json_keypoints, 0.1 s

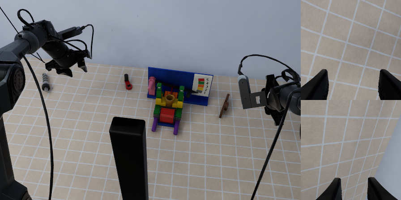R 440 -326 118, 63 -13 -76, 77 26 59, 27. L 486 301 123, 36 -16 -92, 29 -92 28, 47. Camera -191 -49 766, 67 10 -74, 15 -99 0
{"right": {"points": [363.9, -310.2, 209.3, 421.5, -332.3, 103.7, 457.6, -320.1, 131.4]}, "left": {"points": [442.4, 319.8, 233.4, 495.5, 270.1, 132.4, 476.0, 331.1, 114.0]}}

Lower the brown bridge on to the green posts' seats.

{"right": {"points": [369.4, -330.5, 209.4, 390.0, -330.4, 88.8, 433.9, -336.1, 105.6]}, "left": {"points": [419.2, 372.7, 226.9, 479.2, 351.1, 119.7, 452.0, 412.9, 113.5]}}
